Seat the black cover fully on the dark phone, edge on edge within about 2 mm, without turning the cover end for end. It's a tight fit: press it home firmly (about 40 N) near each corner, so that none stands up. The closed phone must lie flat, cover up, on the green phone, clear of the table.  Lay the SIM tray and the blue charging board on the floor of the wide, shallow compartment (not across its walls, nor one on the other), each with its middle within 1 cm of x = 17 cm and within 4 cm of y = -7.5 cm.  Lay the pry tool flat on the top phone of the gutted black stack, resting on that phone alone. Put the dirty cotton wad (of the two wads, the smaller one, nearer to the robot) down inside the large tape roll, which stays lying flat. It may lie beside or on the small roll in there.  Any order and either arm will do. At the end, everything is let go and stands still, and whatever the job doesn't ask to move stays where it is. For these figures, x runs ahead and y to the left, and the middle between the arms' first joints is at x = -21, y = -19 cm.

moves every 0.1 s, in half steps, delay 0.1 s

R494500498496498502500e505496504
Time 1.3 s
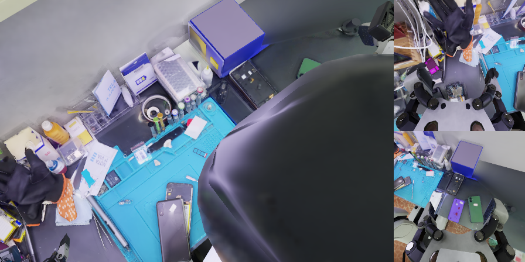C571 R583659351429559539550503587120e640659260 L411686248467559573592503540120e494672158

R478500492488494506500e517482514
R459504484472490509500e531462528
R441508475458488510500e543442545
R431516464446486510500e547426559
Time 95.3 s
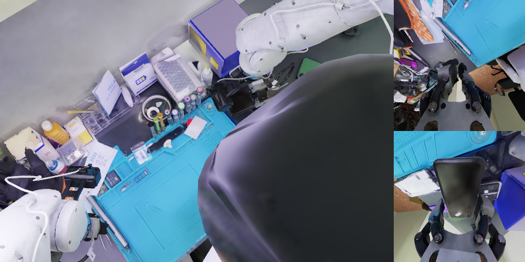C571 R543705349507600498468504595075e579578331 L442690256500600500600500493000e442560214

R680524592505572507490e605516501
R677532564503566505490e598520497
R666536537502560501490e588524494
R644536517502550501490e574526491
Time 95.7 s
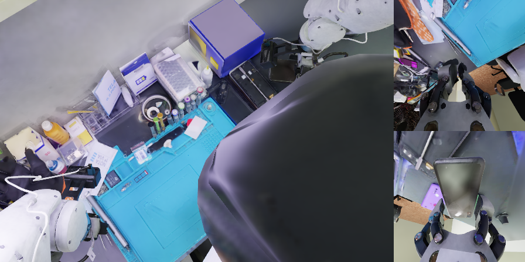C571 R578711366502600498518501598075e600581331 L442690256500600500600500493000e442560214

R617534502500540503490e560522490
R588528494500530500490e543518491
R552516496500516500490e525510495
R520504501502506501490e510504498
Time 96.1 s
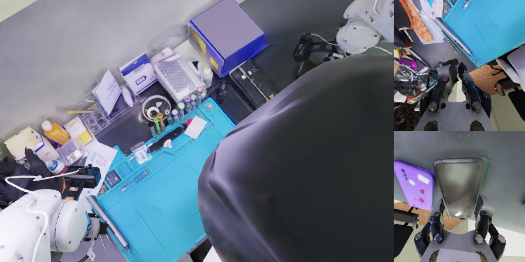C571 R599717365500600498542502591075e611586330 L442690256500600500600500493000e442560214

R506500505
R502500504
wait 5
R502502501
R502506501
R500508500
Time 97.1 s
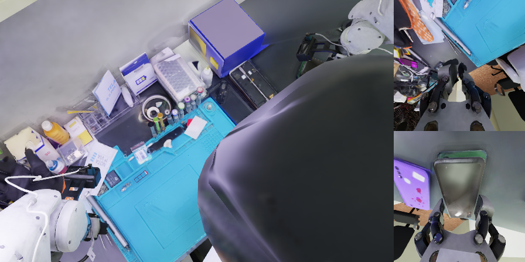C571 R601718366500600499544501590075e612586329 L442690256500600500600500493000e442560214

R500508500
R500508500
R500508500
R500508500
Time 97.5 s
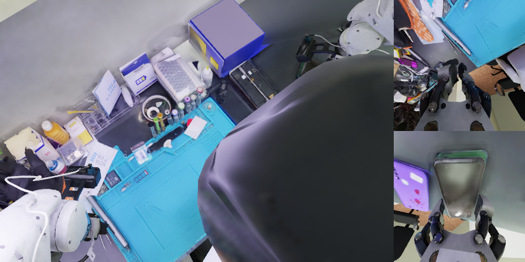C571 R601719366500600499544501590075e612587330 L442690256500600500600500493000e442560214

R499508502
R499506502
hold
hold
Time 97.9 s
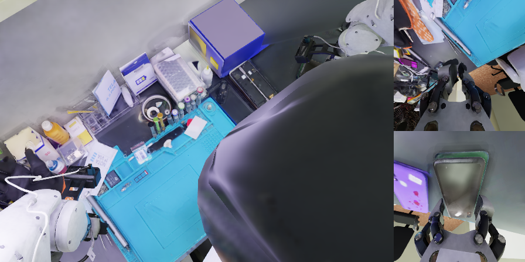C571 R601720366500600499544501590075e612588330 L442690256500600500600500493000e442560214

R500502500500500500521
R500502500500500500521
R500500500500500500516
hold
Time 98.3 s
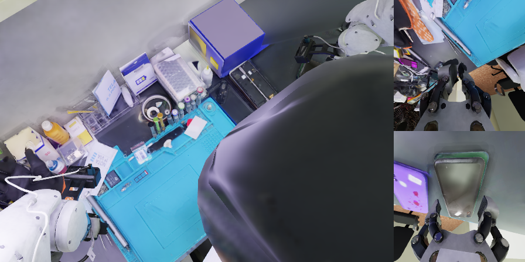C571 R601721366500600499544501590093e612588330 L442690256500600500600500493000e442560214

hold
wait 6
R500488500
R500476500
R500470500
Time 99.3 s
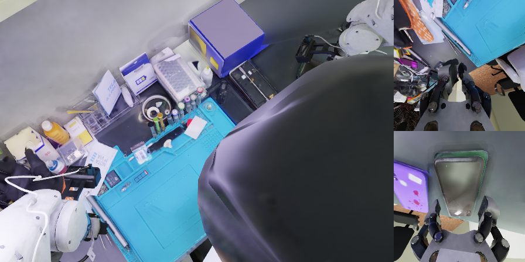C571 R601719366500600499544501590094e612587330 L442690256500600500600500493000e442560214

R500468500
R498468499
R497468500
R499474502
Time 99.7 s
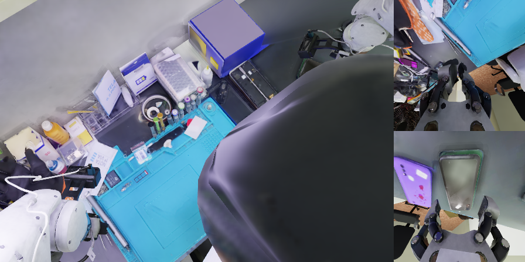C571 R601713366500600499544501590094e612583328 L442690256500600500600500493000e442560214

R500484500
R498494499
hold
hold
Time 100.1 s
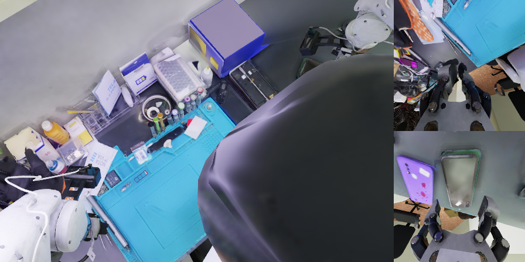C571 R601711366500600499544501590094e612581327 L442690256500600500600500493000e442560214

hold
L500500500500500500540
L500500500500500500540
L500500500500500500540
L500500500500500500540
L500500500500500500540
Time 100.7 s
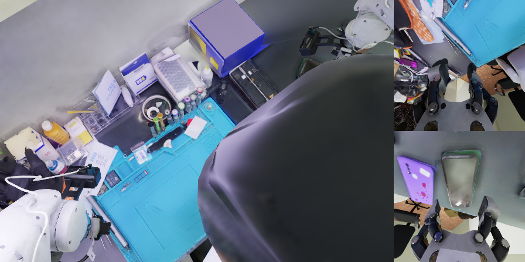C571 R601711366500600499544501590094e612581327 L442690256500600500600500493041e442560214

L500500500500500500539
L500500500500500500524
L500500500500500500510
hold
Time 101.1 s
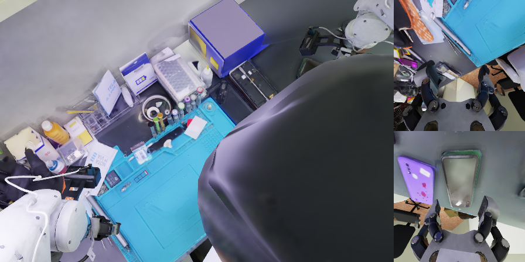C571 R601711366500600499544501590094e612581327 L442690256500600500600500493092e442560214

hold
hold
hold
hold
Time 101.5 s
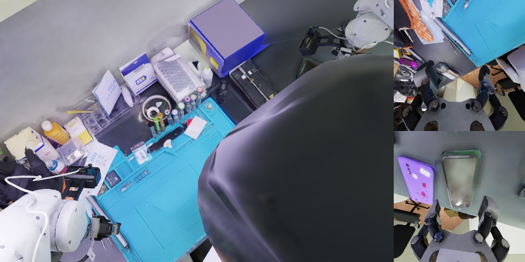C571 R601711366500600499544501590094e612581327 L442690256500600500600500493093e442560214

hold
hold
hold
hold
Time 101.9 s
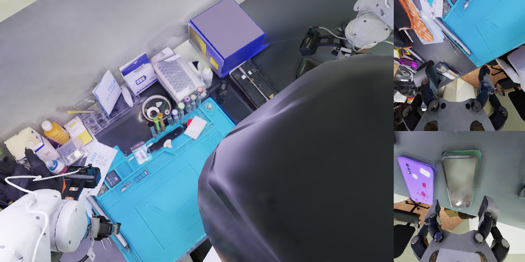C571 R601711366500600499544501590094e612581327 L442690256500600500600500493093e442560214

hold
hold
hold
hold
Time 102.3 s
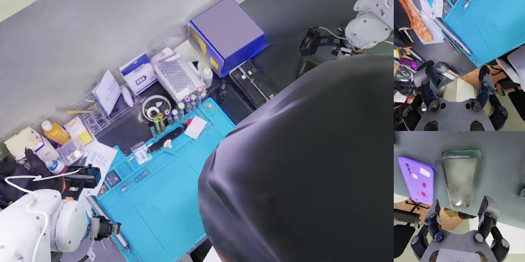C571 R601711366500600499544501590094e612581327 L442690256500600500600500493093e442560214

done
